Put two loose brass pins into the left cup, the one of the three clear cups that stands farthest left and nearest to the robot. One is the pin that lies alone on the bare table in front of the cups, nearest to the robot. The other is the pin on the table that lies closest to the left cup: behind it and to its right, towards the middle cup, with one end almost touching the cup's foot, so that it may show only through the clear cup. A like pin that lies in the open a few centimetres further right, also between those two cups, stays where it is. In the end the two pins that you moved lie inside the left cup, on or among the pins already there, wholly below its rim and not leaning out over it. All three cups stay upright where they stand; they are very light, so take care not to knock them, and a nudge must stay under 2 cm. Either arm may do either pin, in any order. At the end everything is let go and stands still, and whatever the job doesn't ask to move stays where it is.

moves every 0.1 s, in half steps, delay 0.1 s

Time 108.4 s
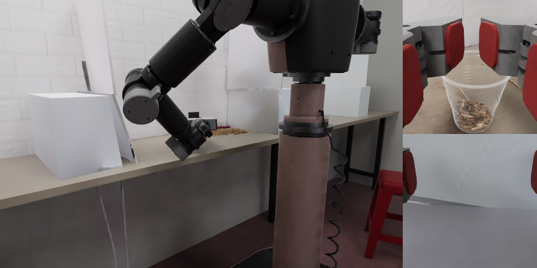C510 R597486615480595523561531427106e603439567 L488541553485508599599502514021e464501418

L500500500500500500505
hold
hold
L500500500500500500507
hold
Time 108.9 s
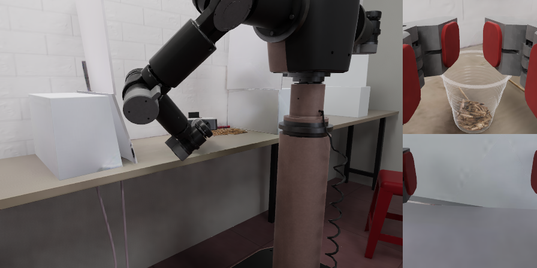C510 R597486615480595523561531427106e603439567 L488541553485508599599502514026e464501418

hold
hold
hold
hold
hold
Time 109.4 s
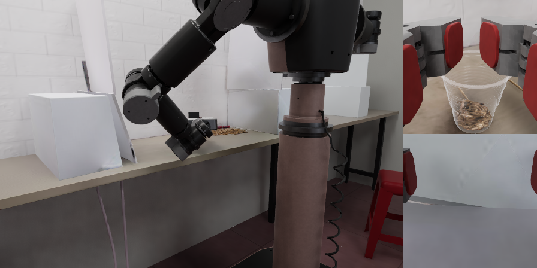C510 R597486615480595523561531427106e603439567 L488541553485508599599502514020e464501418

L500500500500500500506
hold
hold
L500500500500500500507
hold
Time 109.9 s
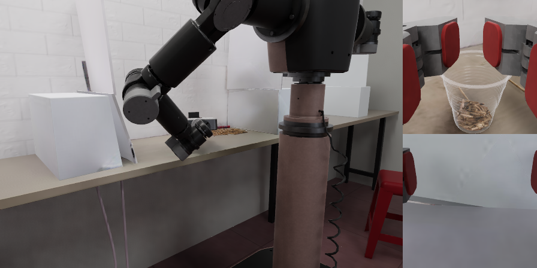C510 R597486615480595523561531427106e603439567 L488541553485508599599502514026e464501418

hold
hold
hold
hold
hold
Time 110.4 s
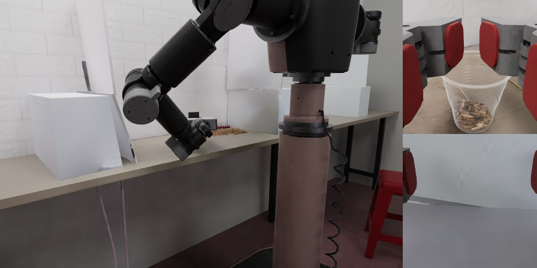C510 R597486615480595523561531427106e603439567 L488541553485508599599502514020e464501418

L500500500500500500506
hold
hold
L500500500500500500507
hold
